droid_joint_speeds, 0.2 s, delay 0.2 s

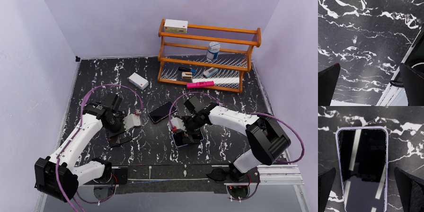R joints 38 88 49 -36 -31 -61, 183 -82 29, -15 54 -83, 97 23 -3, 91. L joints -20 64 53 -70 12 54, 160 239 109, 5 -24 -97, -97 -26 1, 91. Camera -173 17 940, 51 3 -86, -1 -100 -4

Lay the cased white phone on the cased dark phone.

[0.00, -0.01, 0.00, 0.00, 0.00, 0.00, 0.00, 0.00, 0.00, 0.00, 0.00, 0.00, 0.00, 0.00]
